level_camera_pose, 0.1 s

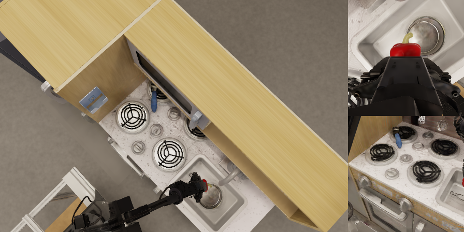R 86 1158 -34, 25 97 4, 12 2 -99, 42. Camera 1285, 0 98 19, 100 0 0
R521789241525597504512502401042

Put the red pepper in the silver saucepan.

R525793236525597501503500400000
